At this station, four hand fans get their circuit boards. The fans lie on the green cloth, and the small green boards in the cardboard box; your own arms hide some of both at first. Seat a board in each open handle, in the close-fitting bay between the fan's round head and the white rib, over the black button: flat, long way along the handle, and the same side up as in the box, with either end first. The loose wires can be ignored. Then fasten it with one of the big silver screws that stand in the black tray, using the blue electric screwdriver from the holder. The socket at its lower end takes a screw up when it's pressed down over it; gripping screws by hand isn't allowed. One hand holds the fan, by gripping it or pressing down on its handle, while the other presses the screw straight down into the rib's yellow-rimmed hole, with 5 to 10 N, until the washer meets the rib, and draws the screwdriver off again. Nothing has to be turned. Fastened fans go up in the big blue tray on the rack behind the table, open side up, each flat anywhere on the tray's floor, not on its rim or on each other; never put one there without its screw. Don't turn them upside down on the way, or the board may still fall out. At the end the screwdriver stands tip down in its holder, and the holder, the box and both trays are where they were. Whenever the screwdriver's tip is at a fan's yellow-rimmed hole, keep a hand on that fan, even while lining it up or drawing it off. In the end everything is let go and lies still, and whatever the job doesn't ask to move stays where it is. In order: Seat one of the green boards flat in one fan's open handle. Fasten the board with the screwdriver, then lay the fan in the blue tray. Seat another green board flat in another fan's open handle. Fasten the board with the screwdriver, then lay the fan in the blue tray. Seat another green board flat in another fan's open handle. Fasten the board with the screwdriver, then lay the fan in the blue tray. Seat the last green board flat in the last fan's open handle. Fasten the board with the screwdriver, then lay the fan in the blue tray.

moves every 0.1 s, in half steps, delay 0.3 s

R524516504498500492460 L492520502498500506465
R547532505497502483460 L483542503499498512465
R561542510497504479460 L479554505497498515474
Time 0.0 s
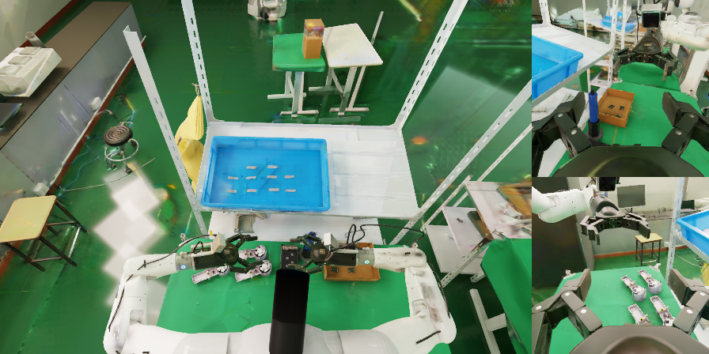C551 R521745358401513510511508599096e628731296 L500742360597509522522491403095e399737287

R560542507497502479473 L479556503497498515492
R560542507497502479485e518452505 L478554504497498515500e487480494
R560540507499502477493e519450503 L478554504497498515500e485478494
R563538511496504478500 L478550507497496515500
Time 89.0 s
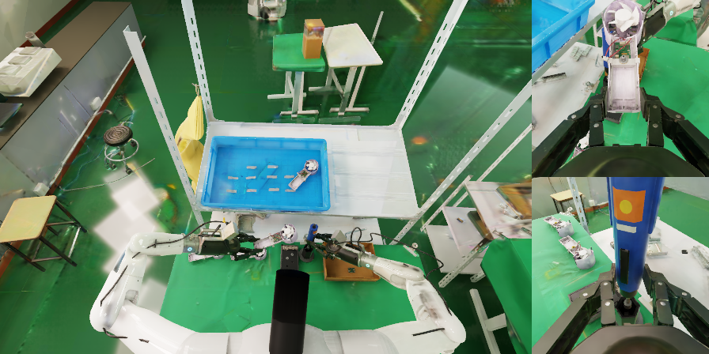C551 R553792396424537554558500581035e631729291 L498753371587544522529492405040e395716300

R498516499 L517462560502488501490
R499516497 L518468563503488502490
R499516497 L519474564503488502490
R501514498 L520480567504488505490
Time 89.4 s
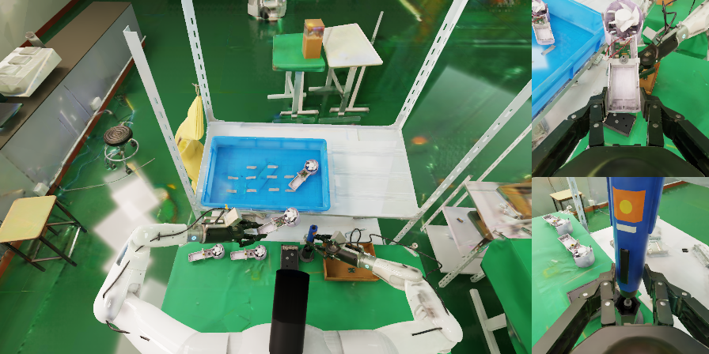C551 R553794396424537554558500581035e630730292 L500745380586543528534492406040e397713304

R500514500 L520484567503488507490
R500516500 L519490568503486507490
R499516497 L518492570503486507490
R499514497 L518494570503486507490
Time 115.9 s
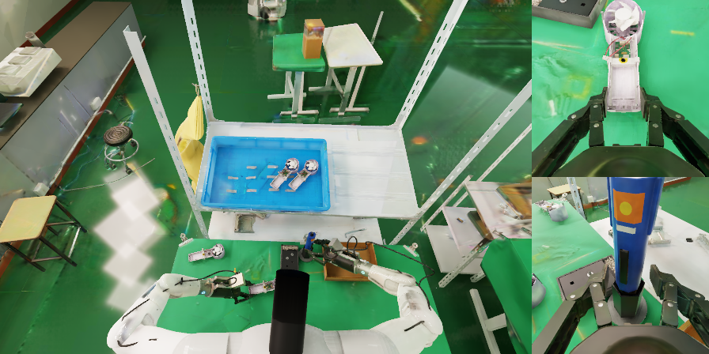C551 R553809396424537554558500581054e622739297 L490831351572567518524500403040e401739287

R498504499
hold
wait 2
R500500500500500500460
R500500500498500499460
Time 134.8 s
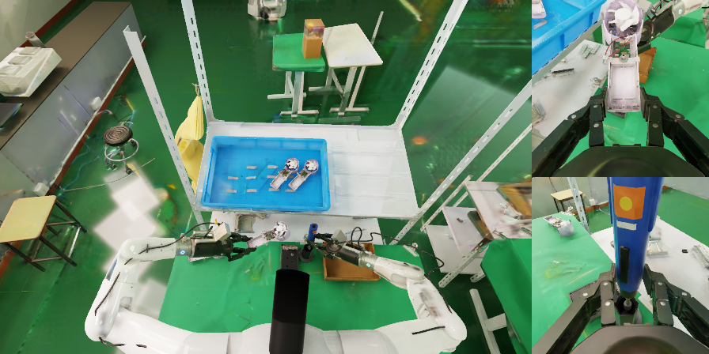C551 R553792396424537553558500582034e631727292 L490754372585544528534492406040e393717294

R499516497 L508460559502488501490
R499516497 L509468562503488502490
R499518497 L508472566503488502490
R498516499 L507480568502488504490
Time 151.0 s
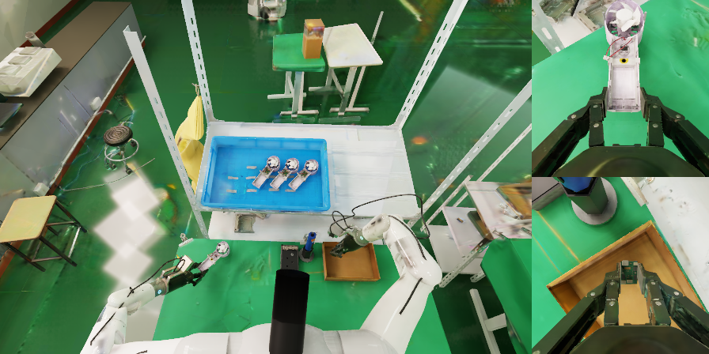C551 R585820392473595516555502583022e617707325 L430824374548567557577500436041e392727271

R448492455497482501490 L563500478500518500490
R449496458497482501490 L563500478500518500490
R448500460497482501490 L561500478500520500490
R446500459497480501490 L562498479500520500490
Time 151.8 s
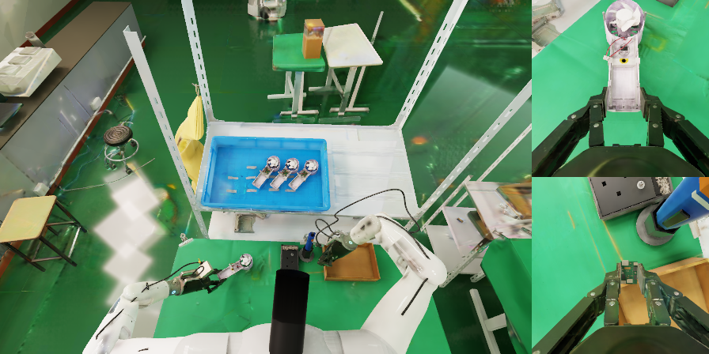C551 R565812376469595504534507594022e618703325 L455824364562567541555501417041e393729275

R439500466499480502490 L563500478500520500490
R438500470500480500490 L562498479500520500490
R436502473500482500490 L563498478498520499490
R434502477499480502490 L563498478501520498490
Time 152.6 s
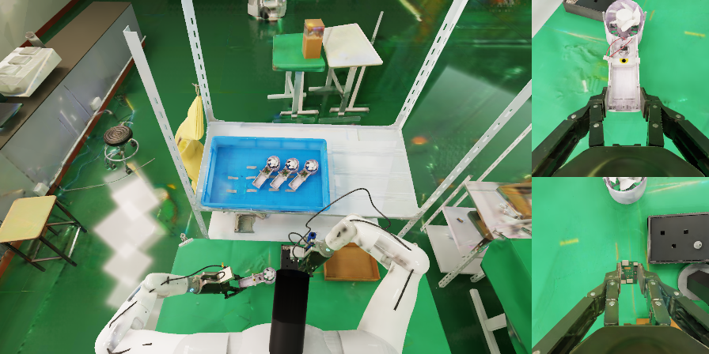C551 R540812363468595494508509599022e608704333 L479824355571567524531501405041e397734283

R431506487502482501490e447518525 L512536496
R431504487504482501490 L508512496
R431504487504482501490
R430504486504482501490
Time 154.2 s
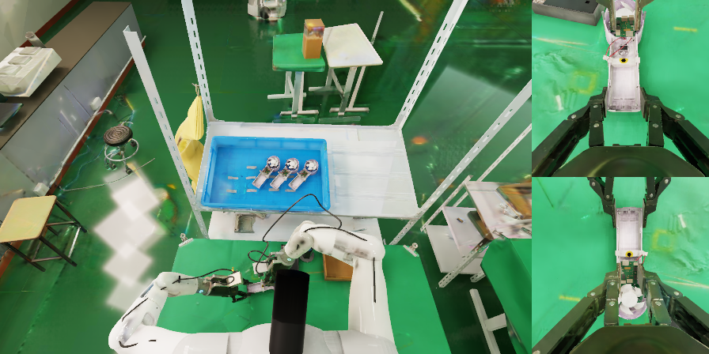C551 R505820356469595491479502598022e583711343 L487831352572567518524500403040e401740287

R496514499
R497508501
hold
hold
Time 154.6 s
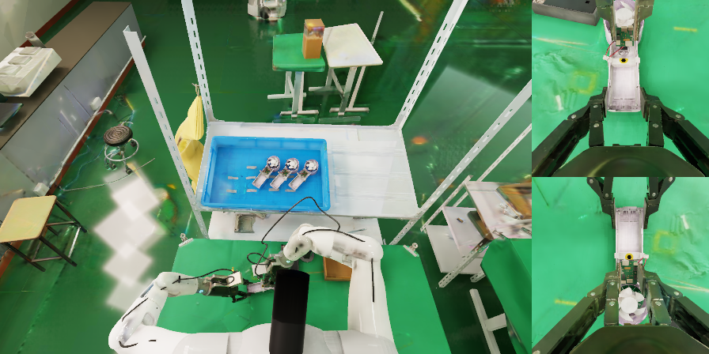C551 R505823356469595492478501598022e582713343 L487831352572567518524500403040e401740287

hold
R503506502
R503512502
R506516502
R504510501
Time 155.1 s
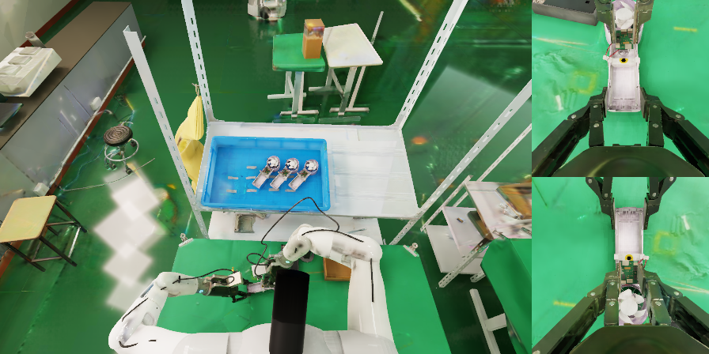C551 R504823356470595492478501597022e582714343 L487831352572567518524500403040e401740287

R503510502
R503514502
R503510499
hold
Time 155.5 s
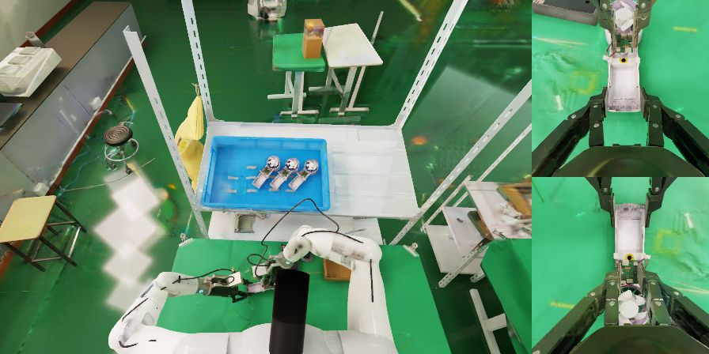C551 R505826356470595492477501597022e582715342 L487831352572567518524500403040e401740287

hold
hold
R501500503500502500514
R501500503500502500510
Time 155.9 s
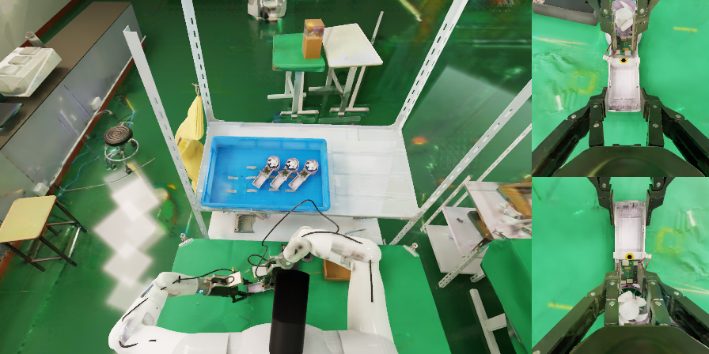C551 R505827356470595492478501597022e582716342 L487831352572567518524500403040e401740287

R500500500500500500507
hold
hold
hold
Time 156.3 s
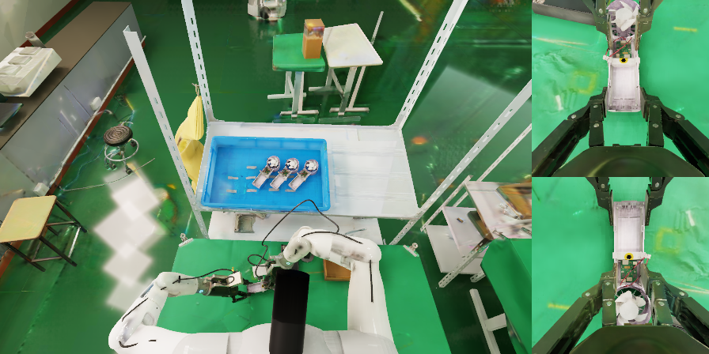C551 R505827356470595492478501598031e582716342 L487831352572567518524500403040e401740287

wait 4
R514462505497502505524
R526424508495504511524
R546436521496512517517
R560468519497516519500
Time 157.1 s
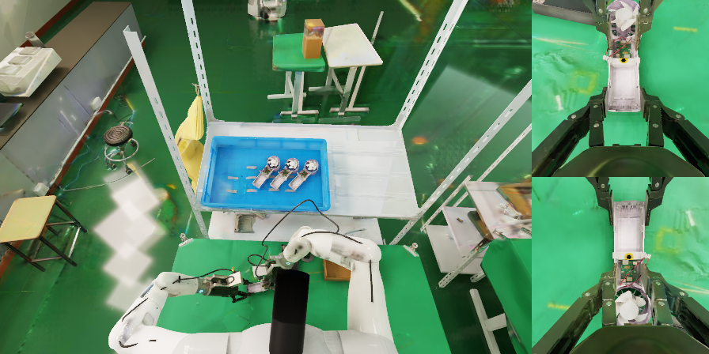C551 R505826356469595492478501598034e584715342 L487831352572567518524500403040e401740287

R571486519495522521500
R566484520497522522500
R566486520500522522500
R567486519500522522500
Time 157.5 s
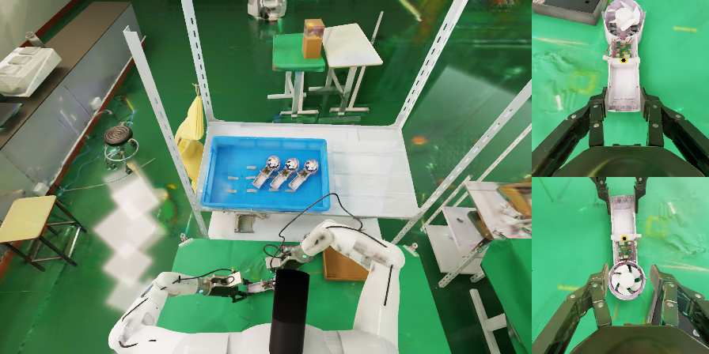C551 R515816359457590492485502599054e599713336 L487831352572567518524500403040e401740287

R567484519503524521500
R569484523503526521500
R568484522503524521500
R568486522503526521500
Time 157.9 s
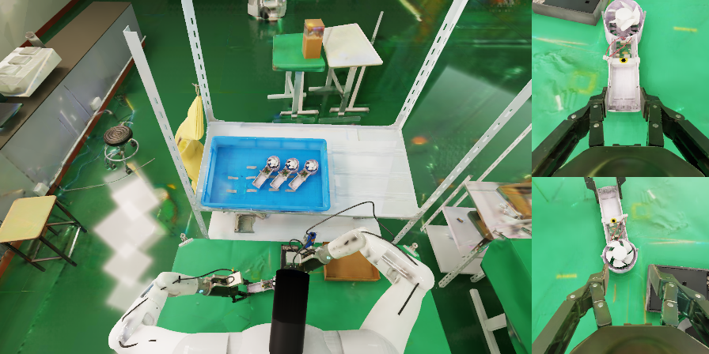C551 R528813363443582499499500600054e617716322 L487831352572567518524500403040e401740287

R568484522505526521500
R570486521505526521500
R570484525505528521500
R568486524504528522500
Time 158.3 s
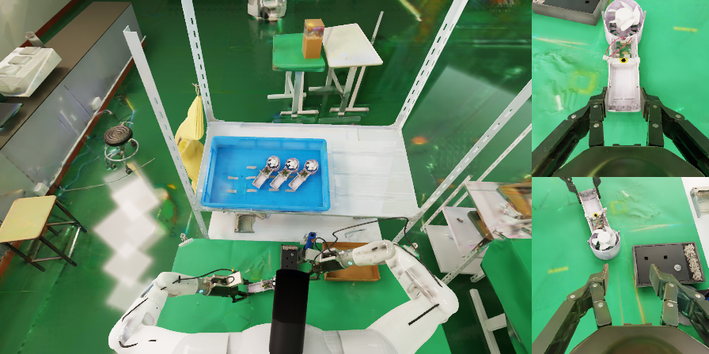C551 R541810367432573512515497599054e628718307 L487831352572567518524500403040e401740287

R562490533506528523500
R556492538506528526500
R537500545506526526500
R517506546504524522500
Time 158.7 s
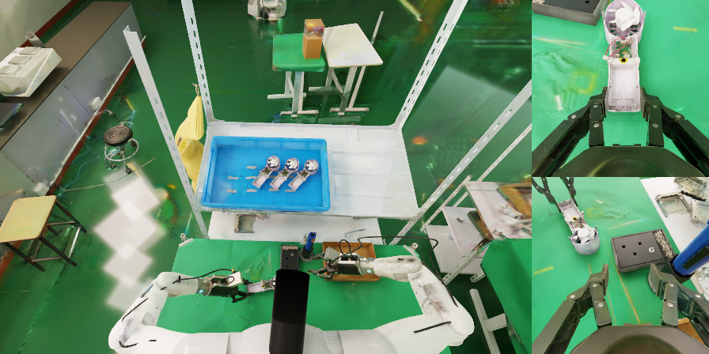C551 R555807373426561528533495594054e633721294 L487831352572567518524500403040e401740287

R503504538504518519500
R503502521502510511500
R496504517502506508500
R495504521502506508500
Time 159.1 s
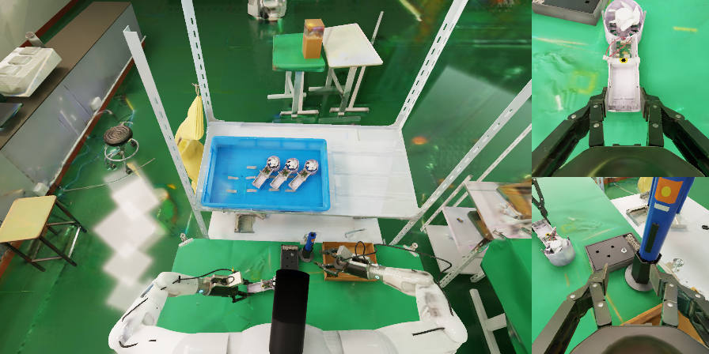C551 R562807381424547544549497587054e631728291 L487831352572567518524500403040e401740287

R494506520502508508500
R495502518503506507500
R496504517501506506500
R496504517501504506500
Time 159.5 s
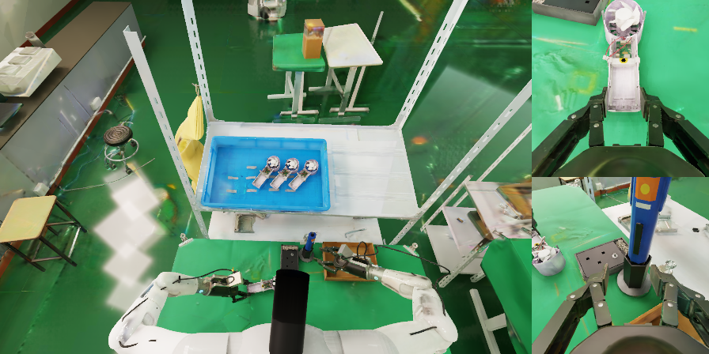C551 R562808385424542549554499584054e628734292 L487831352572567518524500403040e401740287

R496502517501504506500
R495502514502504504500
R496498509
hold
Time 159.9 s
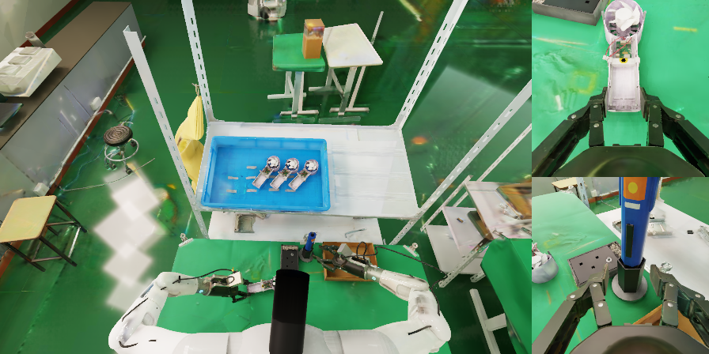C551 R562809389424539552557500582054e625737293 L487831352572567518524500403040e401740287

hold
hold
R486500510
R476502518
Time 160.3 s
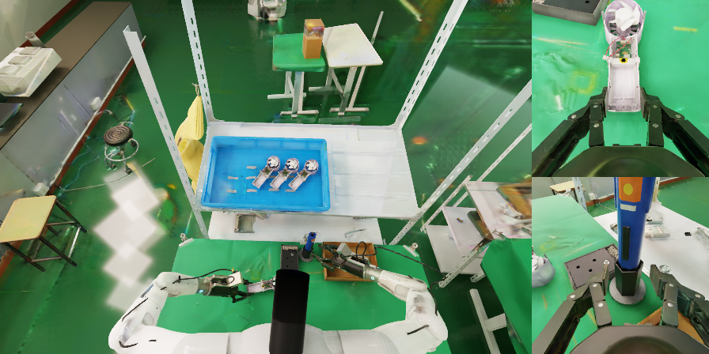C551 R561809390424538553558500582054e624738294 L487831352572567518524500403040e401740287

R472500517
R483500510
R486500507
R486500507
R483500510
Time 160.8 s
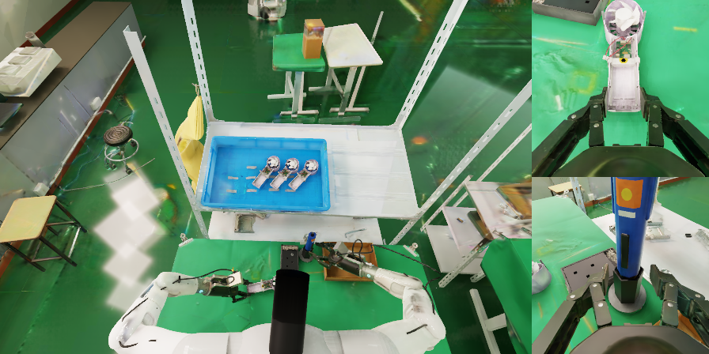C551 R558810393424537554558500581054e623739295 L487831352572567518524500403040e401740287

R486500510
R484500509
R486500507
R488498507
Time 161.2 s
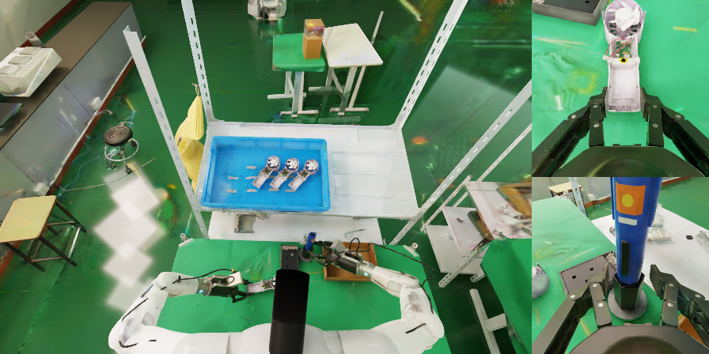C551 R555810394424537554558500581054e623739295 L487831352572567518524500403040e401740287

R493500503
hold
hold
hold
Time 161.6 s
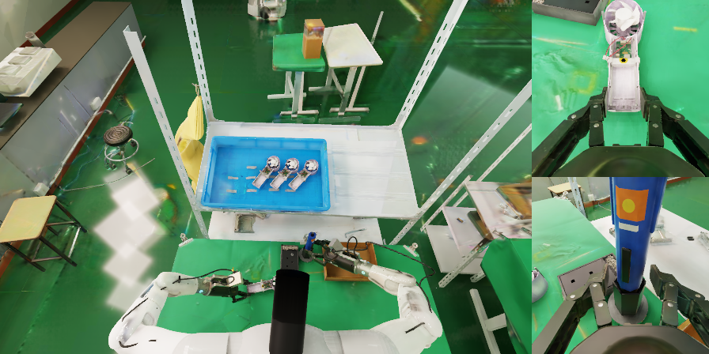C551 R553810396424537554558500581054e622740296 L487831352572567518524500403040e401740287

hold
R498500499499500502460
R500498500499500502460
R502498501500500500460
R500498500500500500467
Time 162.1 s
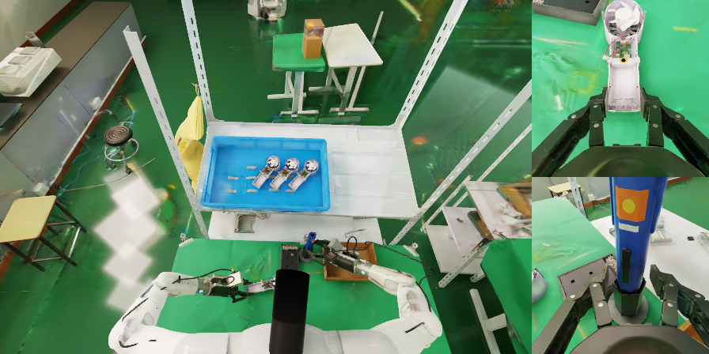C551 R553810396424537554558500582049e622740296 L487831352572567518524500403040e401740287

R500498500500500500466
R502500501500500500466
hold
hold
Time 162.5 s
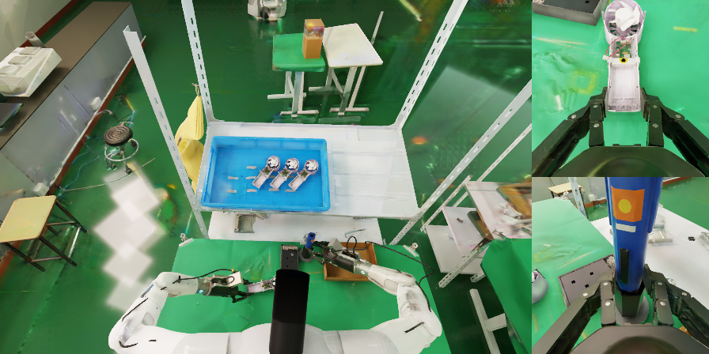C551 R553810396424537553558501582034e622740297 L487831352572567518524500403040e401740287

hold
hold
R502492501
R501484503
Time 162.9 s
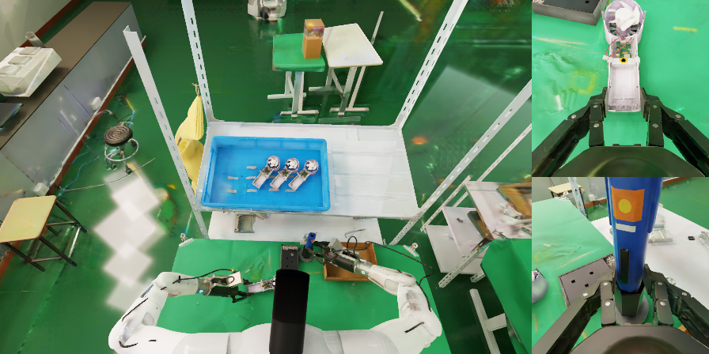C551 R553810396424537553558501582034e622739296 L487831352572567518524500403040e401740287

R503468502
R502458501
R503440499
R504430498
R506422499
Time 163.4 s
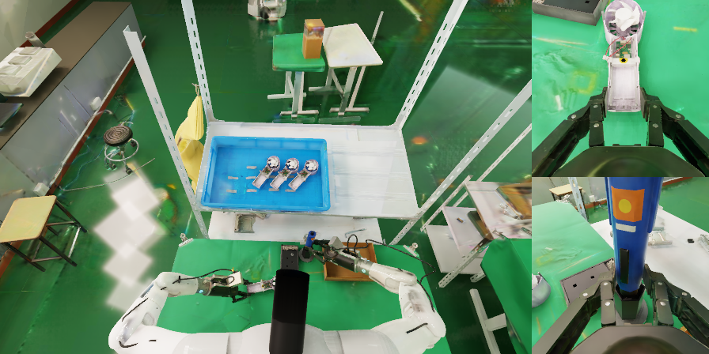C551 R553806396424537553558501582034e624737295 L487831352572567518524500403040e401740287

R506420502
R487430501503496499490
R470442499503492499490
R451478494500488500490
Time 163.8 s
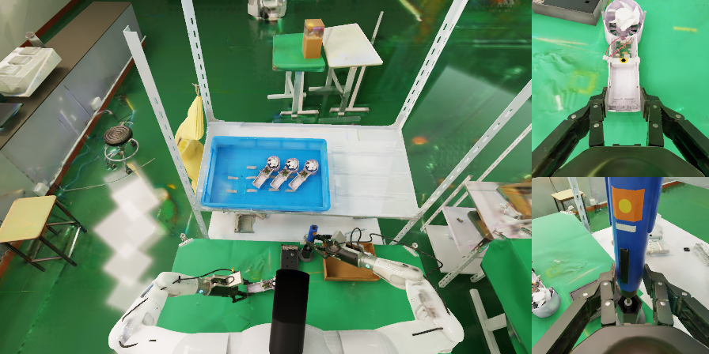C551 R553791396424537553558502582035e631729292 L487831352572567518524500403040e401740287

R446508495501486498490
R441532494500484500490
R443532495500484500490
R458538498499490502490
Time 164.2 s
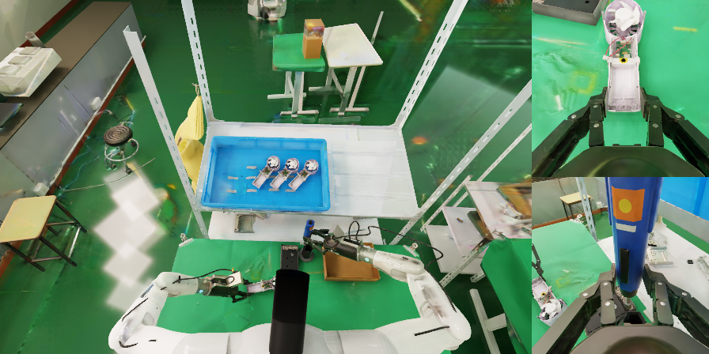C551 R546783396421537549553500585035e632724294 L487831352572567518524500403040e401740287

R471538497499494502490
R481536497499496502490
R488520497
R495518497
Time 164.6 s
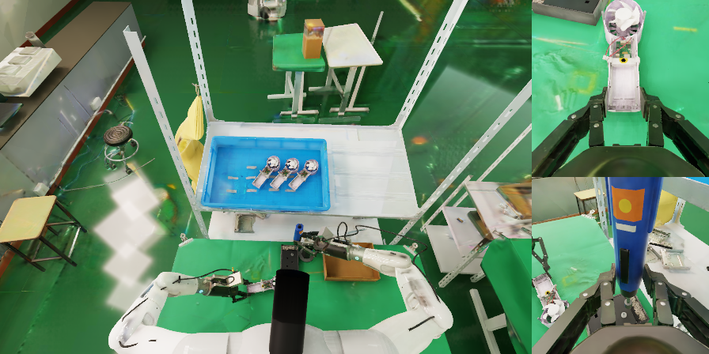C551 R537790395417537542545500589035e626730301 L487831352572567518524500403040e401740287

R500518500
R498520499
R496514499
R497514501
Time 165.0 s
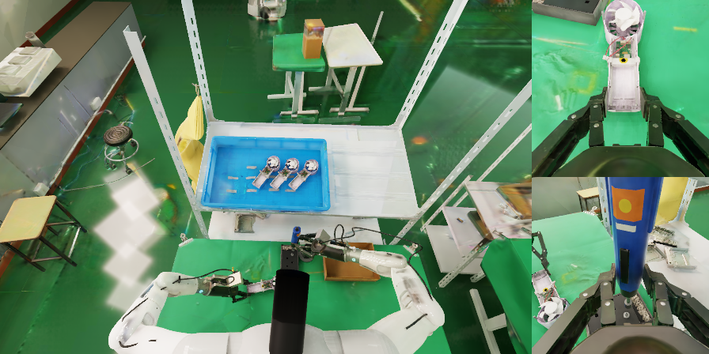C551 R535795394416537540543500590035e623733303 L487831352572567518524500403040e401740287

R498514499
R498514499
R498510499
hold
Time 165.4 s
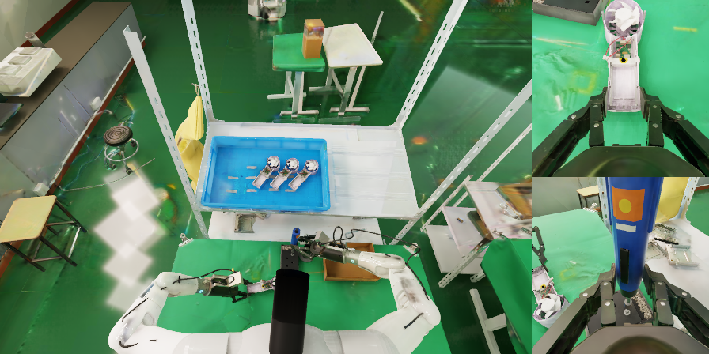C551 R535799394416537540543500590035e621735304 L487831352572567518523500403040e401740287

hold
hold
hold
hold
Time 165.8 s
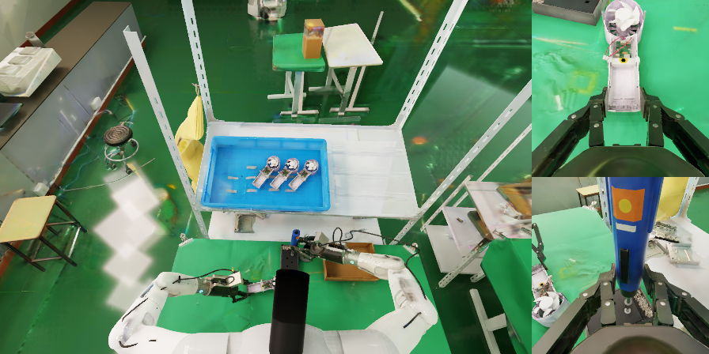C551 R535801394416537540543500590034e620737304 L487831352572567518523500403040e401740287

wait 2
R500510500
R501518498
R501518496
R499512497
R500512500
R499514502
